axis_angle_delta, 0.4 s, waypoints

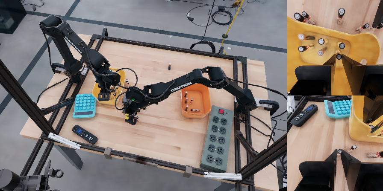R -150 131 35, -4 66 -75, 100 7 1, 9. L -73 237 53, 4 -13 -99, -98 -22 -1, 15. Camera -666 -84 993, 54 12 -83, 22 -98 0

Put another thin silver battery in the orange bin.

right position: 2.0 -3.8 2.1; rotation: -0.99 -0.01 0.12 3.1; gripper: 0.0
left position: 0.0 -0.2 1.3; rotation: -0.10 -0.07 -0.99 0.4; gripper: 3.0
